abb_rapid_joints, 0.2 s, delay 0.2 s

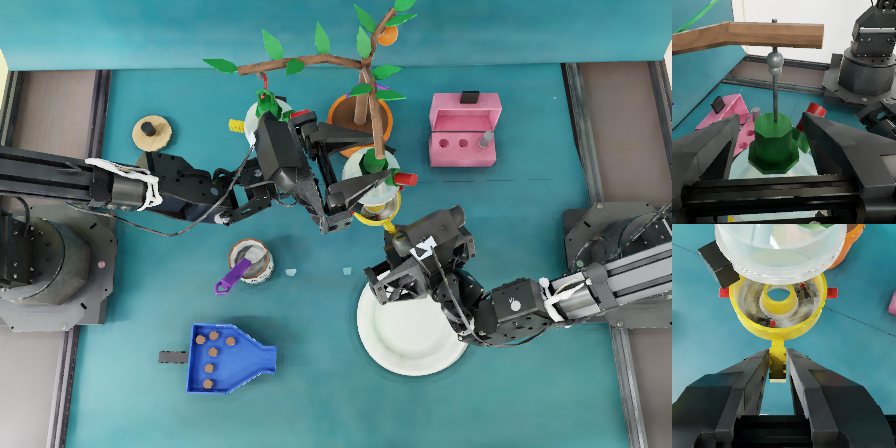R joints 19 13 34 113 -59 -52, 37 -78 96, 71 37 -60, 46 -89 -1, 12. L joints 8 10 36 -14 -44 9, 110 -43 214, 31 -95 -6, -95 -31 1, 45. Camera -138 11 796, 26 0 -97, -1 -100 0
T_ROB_R: MoveAbsJ [18.5,12.6,34.1,112.9,-58.9,-52.3], vmax, fine, tool0;
T_ROB_R: g_MoveTo 11.6;
T_ROB_L: MoveAbsJ [8.1,9.7,36.3,-14.5,-43.6,9.2], vmax, fine, tool0;
T_ROB_L: g_MoveTo 45.4;

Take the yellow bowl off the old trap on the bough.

T_ROB_R: MoveAbsJ [31.2,2.3,55.8,91.8,-46.6,-41.2], vmax, fine, tool0;
T_ROB_R: g_MoveTo 0.0;
T_ROB_L: MoveAbsJ [6.9,6.6,41.5,-15.8,-45.5,9.8], vmax, fine, tool0;
T_ROB_L: g_MoveTo 50.0;
